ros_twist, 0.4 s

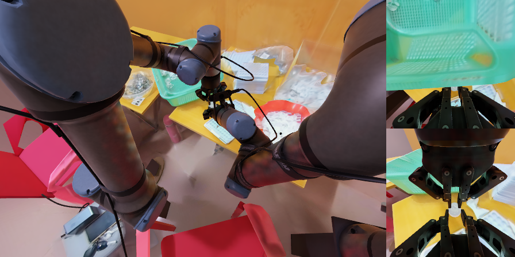R 427 134 17, 67 41 -61, 52 -86 0, 35. L 448 147 36, 0 0 -100, 51 -86 0, 19. Camera -60 26 657, 48 23 -85, 25 -96 -12

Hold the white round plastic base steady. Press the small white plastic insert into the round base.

right_twist: {linear: {x: 0.000, y: 0.000, z: 0.000}, angular: {x: 0.00, y: 0.00, z: 0.00}}
right_gripper: {position: 0.000}
left_twist: {linear: {x: 0.000, y: 0.001, z: -0.011}, angular: {x: 0.00, y: 0.00, z: 0.00}}
left_gripper: {position: 0.000}
